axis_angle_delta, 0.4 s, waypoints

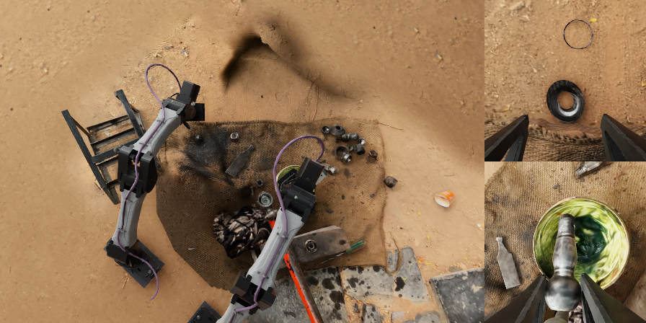R 536 -86 207, 36 12 -93, -18 -97 -19, 29. L 544 408 57, 29 25 -92, 64 -77 -1, 65. Camera 301 -58 1100, 20 16 -97, 63 -77 0

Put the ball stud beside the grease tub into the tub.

right position: 0.9 1.1 -6.8; rotation: 0.38 0.43 -0.82 18.7; gripper: 2.5
left position: 0.3 0.3 -3.2; rotation: -0.36 0.46 -0.81 5.2; gripper: 6.3
